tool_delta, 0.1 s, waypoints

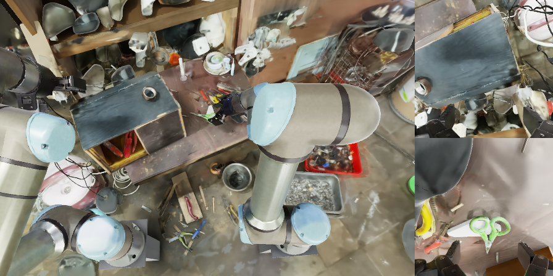R 10 902 613, -59 77 25, -35 4 -94, 77. L -403 534 446, -3 87 49, -100 1 -7, 88. Camera 954, -1 88 48, 100 2 0

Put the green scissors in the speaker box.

R514501515501500500500 L500500500500500500501
